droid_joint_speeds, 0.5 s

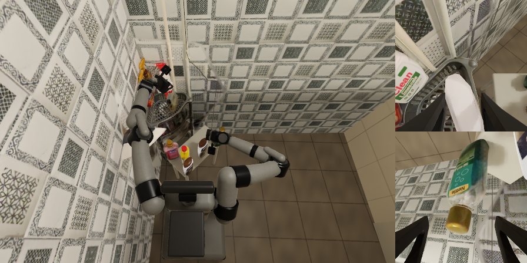R joints -49 61 -63 -130 -63 -11 -83, 415 -156 83, 40 -29 -87, 31 93 -17, 71. L joints -97 15 -101 -30 94 23 -46, 654 137 289, 51 -50 -70, -70 -72 0, 36. Camera -158 -35 1229, 47 0 -88, 0 -100 0

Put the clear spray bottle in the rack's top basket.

[-0.05, 0.01, -0.27, -0.08, -0.38, 0.32, 0.00, 0.21, 0.15, -0.09, 0.03, 0.23, -0.09, -0.08, -0.08, 1.00]
